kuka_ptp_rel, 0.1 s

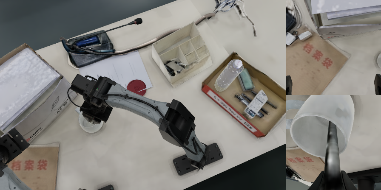R joints 43 116 104 -67 -23 86, 276 111 150, -13 41 -90, -68 -70 -22, 19. L joints 32 78 97 -85 6 12, 242 365 307, 41 13 -90, 33 -94 1, 94. Camera 8 9 1082, 30 -11 -95, -36 -93 0

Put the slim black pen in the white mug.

R: PTP_REL {A1 -0.11, A2 0.00, A3 -0.03, A4 0.00, A5 -0.14, A6 -0.04}
R: GRIP(32.6)
L: GRIP(95.6)
